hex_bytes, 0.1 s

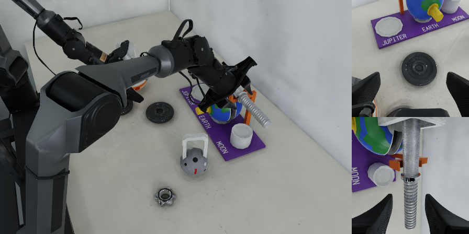R 154 484 552, 60 76 24, 70 -65 30, 47. L -118 566 700, 73 68 2, 0 3 -100, 98. Camera 669, -1 71 71, 100 1 0

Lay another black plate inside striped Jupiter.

8008008008008008008567DA82384180E80E7EB002
